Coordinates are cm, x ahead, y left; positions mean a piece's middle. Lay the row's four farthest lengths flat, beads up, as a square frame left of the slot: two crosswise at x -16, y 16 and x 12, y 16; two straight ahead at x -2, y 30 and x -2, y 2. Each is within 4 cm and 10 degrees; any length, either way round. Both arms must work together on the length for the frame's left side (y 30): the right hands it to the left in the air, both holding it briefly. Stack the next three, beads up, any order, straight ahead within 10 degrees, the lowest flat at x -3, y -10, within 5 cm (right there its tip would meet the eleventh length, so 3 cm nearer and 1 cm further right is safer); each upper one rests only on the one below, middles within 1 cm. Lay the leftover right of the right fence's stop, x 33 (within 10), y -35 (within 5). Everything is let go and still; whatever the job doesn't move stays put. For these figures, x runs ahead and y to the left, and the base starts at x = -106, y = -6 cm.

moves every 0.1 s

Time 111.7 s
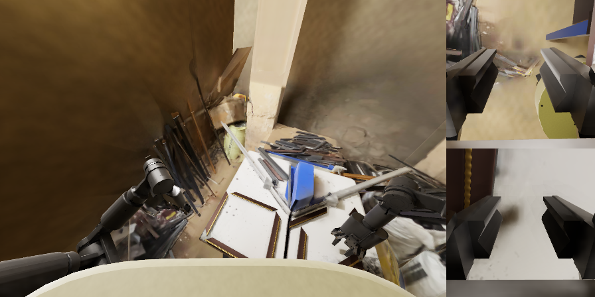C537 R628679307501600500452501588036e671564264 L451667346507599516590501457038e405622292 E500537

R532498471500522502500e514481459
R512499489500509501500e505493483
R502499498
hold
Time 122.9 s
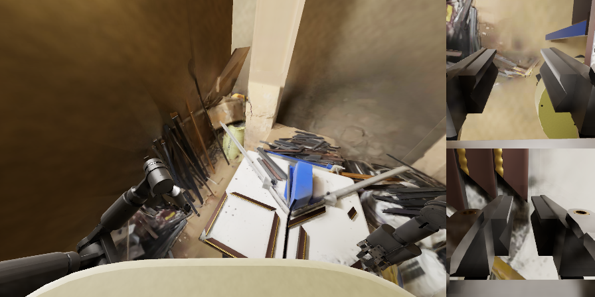C537 R646684300500600501464500593016e675555252 L450667346507599516590501457038e405622291 E500537

R501506500
R501506500
R501507500
R496504504500497501500
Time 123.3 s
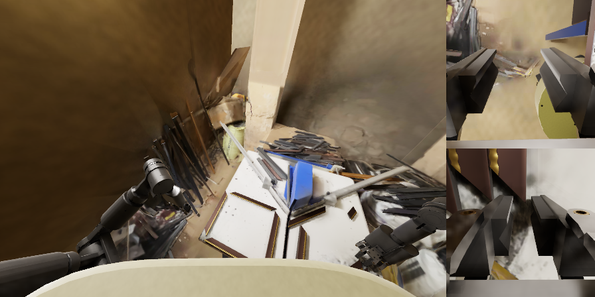C537 R646686301500600501463499593016e675556254 L450667346507599516590501457038e405622291 E500537

R491501508500495501500
R490500510500495500500
R490500510500494500500
R490500510500494500500
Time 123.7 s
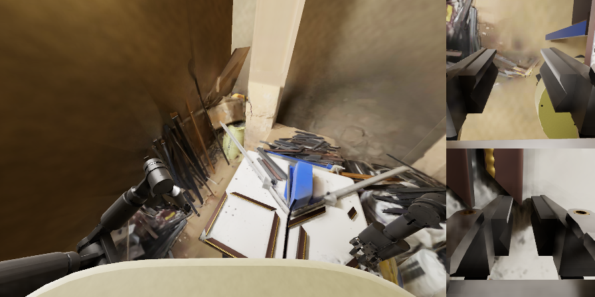C537 R642687305499600501456499590016e673556258 L450667346507599516590501457038e405622291 E500537

R491500509500495500500
R493500500500497500512
R496500492500499500512
R497500490500500500520
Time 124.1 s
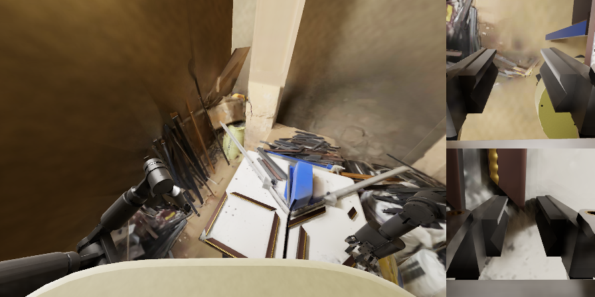C537 R639686304499600501452499588027e673556260 L450667346507599516590501457038e405622291 E500537

R498500490500500500514
R493500491500500500510
R489501492
R488501493
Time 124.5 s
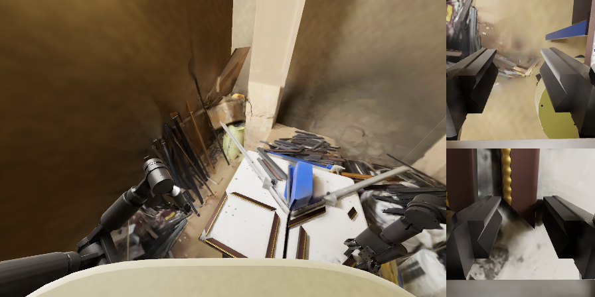C537 R636686301499600501453499588036e673556259 L450667346507599516590501457038e405622291 E500537

R488501494
R488502493
R488502493
R489501494
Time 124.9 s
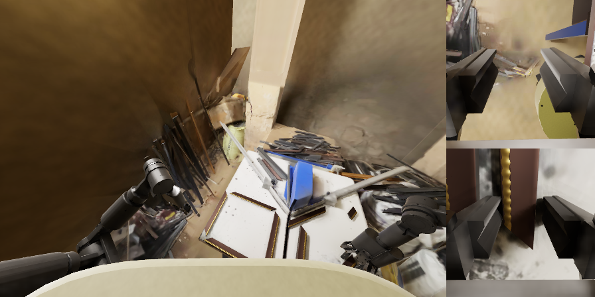C537 R631687298499600501453499588036e673557260 L450667346507599516590501457038e405622291 E500537

R494500497500499500482
R499500499500499500482
R500501500500500500487
R500500500500500500492
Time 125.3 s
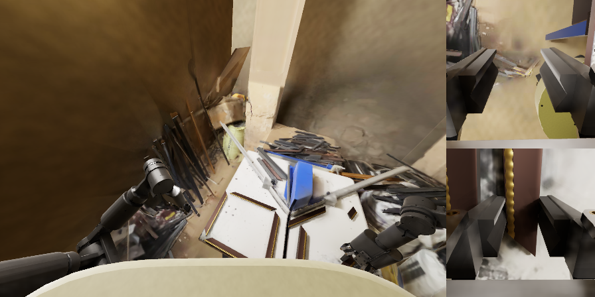C537 R630687297499600501452499588028e673556261 L450667346507599516590501457038e405622291 E500537

R500500500500500500492
R500500500500500500492
R500494500
R500488500
R500486500
R500486500
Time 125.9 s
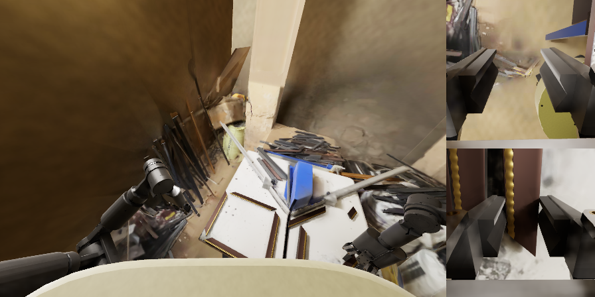C537 R630683297500600500452500588028e673555259 L450667346507599516591501457038e405622291 E500537

R500486501
R500486501e500492497
R500486501e500492497
R500488501
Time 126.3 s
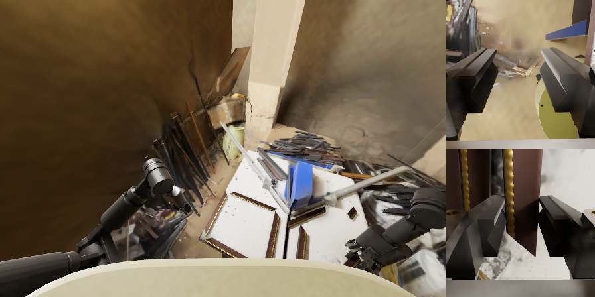C537 R630677297499600500452499588028e674552257 L450667346507599516591501457038e405622291 E500537

R500494500
hold
hold
hold
R497500505500498499490e498500508
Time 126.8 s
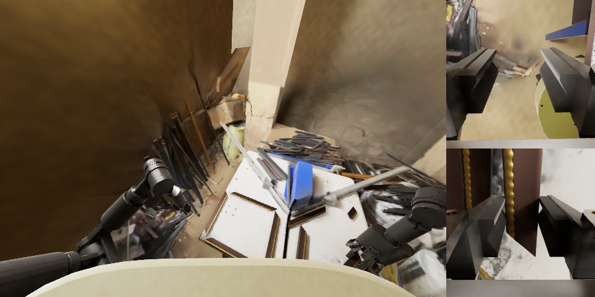C537 R630676297500600500452500588028e673552258 L451667346507599516590501457038e405622291 E500537

R490500517500492498490e493502524
R479499531500485498490e485504541
R465500540500480498490e477507554
R452501541499477499490e469511558
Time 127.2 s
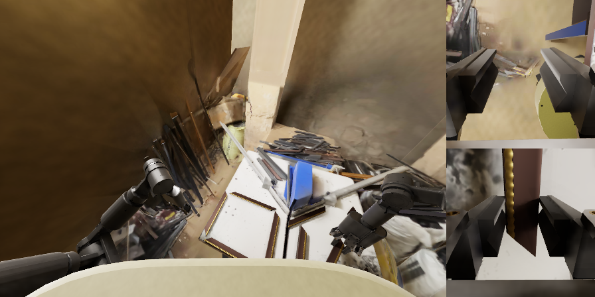C537 R619676311502600501432501573028e666554274 L450667346506599516591501457038e405622291 E500537

R440502536499476501490e463514558
R437502528499479502490e462514549
R444501518499484502490e466513538
R463501509499490501490e478509523
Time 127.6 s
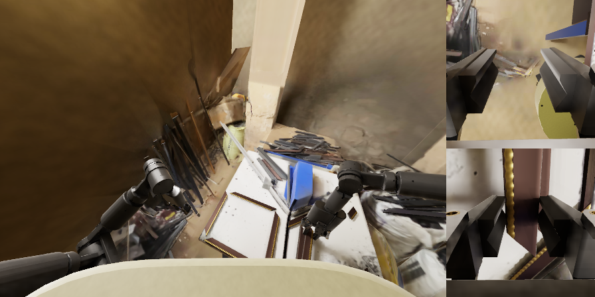C537 R595676322500600500415500552028e653559293 L450667346506599516591501458038e405622291 E500537

R486501503500496500490e491504509
R497500500
hold
hold
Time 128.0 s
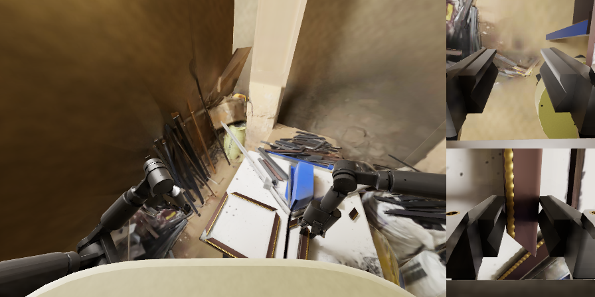C537 R594676322500600500414500550028e651560295 L450667346506599516591501457038e405622291 E500537

hold
R501505500
R501509500
R500510500
R500508500
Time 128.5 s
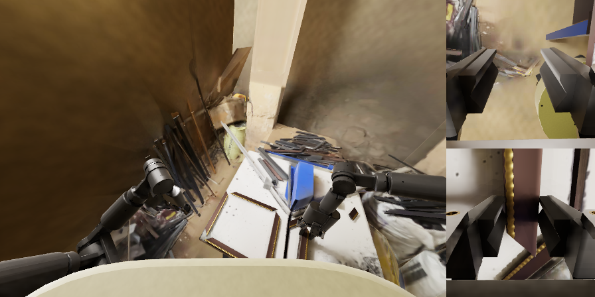C537 R594679322500600500414500550028e650562295 L450667346506599516591501457038e405622291 E500537

R500507500
R500506500
R500503500500500501514
R500501500500500501511
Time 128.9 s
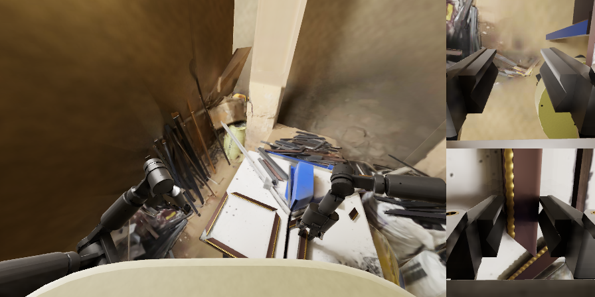C537 R593681322499600500413499550032e650563295 L450667346506599516591501457038e405622291 E500537

R500500500500500500509
hold
R500493500
R500488500
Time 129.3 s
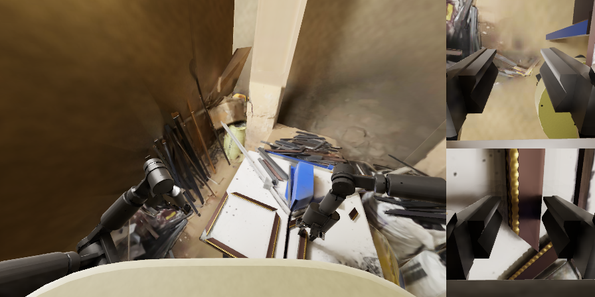C537 R594680322500600500414500550036e651562295 L450667346506599516591501457038e405622291 E500537

R500486500
R499485500
R499488500
R500495500
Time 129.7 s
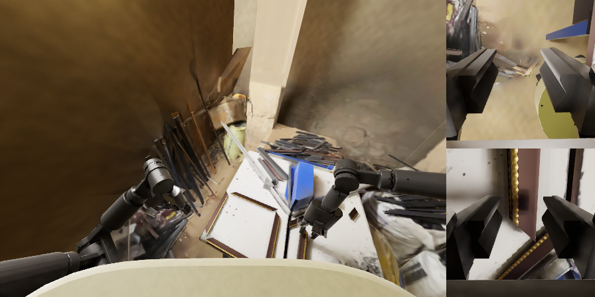C537 R594675322500600500414500550036e652559294 L450667346506599516591501457038e405622291 E500537

hold
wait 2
R499480494e505492495
R500444480e515479483
R504439477e517477480
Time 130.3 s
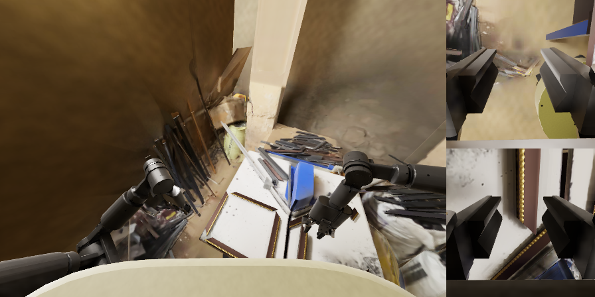C537 R593660317499600500413500550036e655555291 L450667346507599516590501457038e405622291 E500537

R504471489e509489489
R502494498
hold
hold
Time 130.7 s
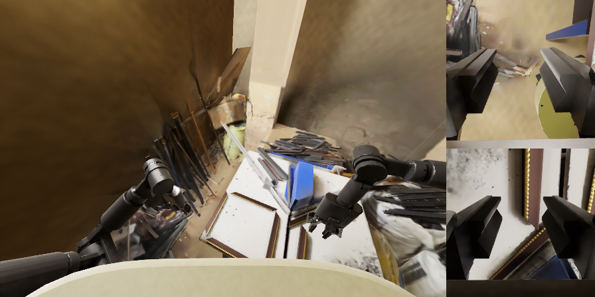C537 R594656315499600500413499550036e657552288 L450667346507599516590501457038e405622291 E500537

hold
hold
hold
hold
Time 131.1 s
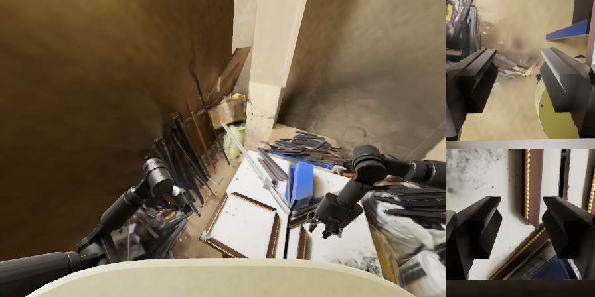C537 R594656315499600500414499550036e657552288 L450667346507599516590501457038e405622291 E500537

hold
hold
hold
hold
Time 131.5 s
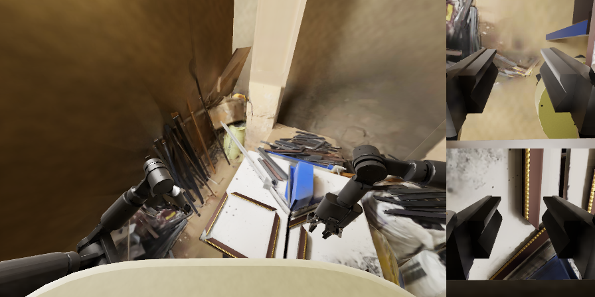C537 R594656315499600500414499550036e657552288 L450667346507599516590501457038e405622291 E500537

hold
hold
hold
hold
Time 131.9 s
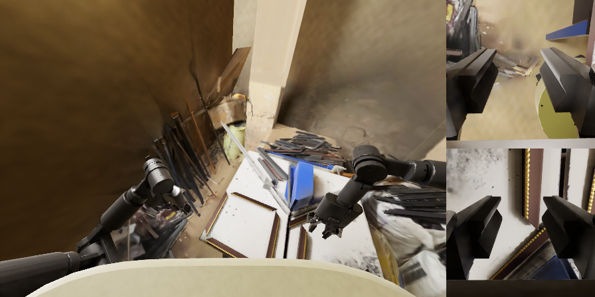C537 R594656315499600500414499550036e657552288 L450667346507599516590501457038e405622291 E500537

done
